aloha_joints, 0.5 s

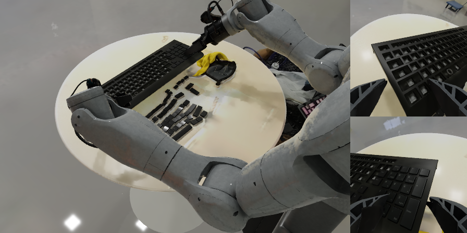R joints -70 -74 100 -82 -5 54 47, 572 -244 97, 65 41 -64, 32 -91 -26, 64. L joints 63 -86 -98 -78 30 49 -65, 581 137 103, 54 -55 -64, -55 -80 24, 64. Camera 40 507 712, 43 -54 -72, -78 -63 0
[1.099, -1.498, -1.702, -1.354, 0.525, 0.857, -1.139, 0.81, -1.217, -1.299, 1.747, -1.433, -0.088, 0.940, 0.813, 0.82]

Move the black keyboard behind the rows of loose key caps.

[0.855, -1.522, -1.751, -0.860, 0.488, 0.617, -0.995, 0.78, -0.915, -1.331, 1.670, -0.888, -0.106, 0.660, 0.784, 0.78]
